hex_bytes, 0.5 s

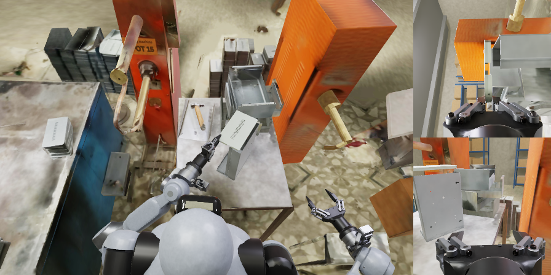R 453 964 375, -30 26 92, 95 0 31, 90. L 62 871 588, 57 0 82, 0 100 0, 11. Camera 1181, 1 83 56, 100 -1 0

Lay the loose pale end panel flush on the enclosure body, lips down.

80080080080080080000083184480C8037FB805FFF
